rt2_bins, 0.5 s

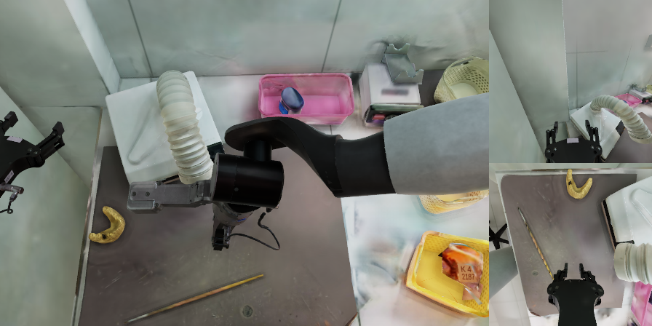R 338 51 77, 8 20 -98, 99 -11 6, 30. L 465 323 231, 93 -27 -27, -28 -96 -2, 71. Camera 118 16 790, 43 -2 -90, -5 -100 0

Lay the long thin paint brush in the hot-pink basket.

0 84 168 117 123 134 162 152 128 128 128 128 128 128 0
